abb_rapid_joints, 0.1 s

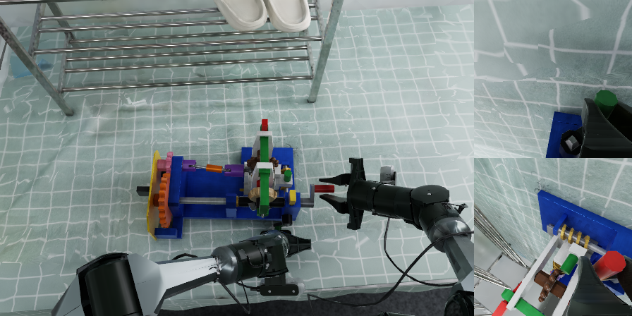R joints -10 81 -33 71 48 20, 286 -201 104, 42 62 -66, -86 5 -51, 29. L joints -69 111 -75 24 42 92, 196 -95 34, 33 -19 -92, 7 98 -18, 15. Camera -8 -1 899, 43 -1 -90, -5 -100 -1
T_ROB_R: MoveAbsJ [-9.5,80.7,-32.7,70.8,47.7,19.8], vmax, fine, tool0;
T_ROB_R: g_MoveTo 29.1;
T_ROB_L: MoveAbsJ [-69.0,111.1,-75.3,23.7,41.5,91.9], vmax, fine, tool0;
T_ROB_L: g_MoveTo 14.7;

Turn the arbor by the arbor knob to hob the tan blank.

T_ROB_R: MoveAbsJ [-9.5,80.7,-32.7,70.8,47.7,19.9], vmax, fine, tool0;
T_ROB_R: g_MoveTo 30.1;
T_ROB_L: MoveAbsJ [-69.2,110.9,-75.4,23.4,42.2,91.8], vmax, fine, tool0;
T_ROB_L: g_MoveTo 0.0;
